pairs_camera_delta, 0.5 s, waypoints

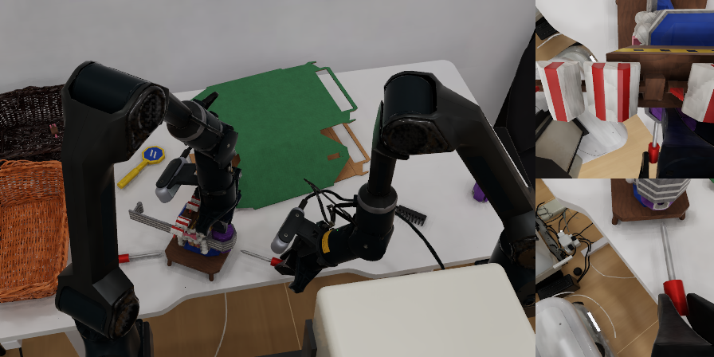R 32 157 1075, -59 32 74, 38 -71 60, 16. L -84 83 1061, 0 66 75, 37 -70 61, 17. Camera 989, 0 -64 -77

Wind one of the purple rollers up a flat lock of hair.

R: position x=-10 y=-9 z=-5 rotation rx=+0.6 ry=-0.4 rz=-0.6 grip=-16 | L: position x=-1 y=-1 z=+1 rotation rx=+0.4 ry=-0.3 rz=-0.5 grip=-17
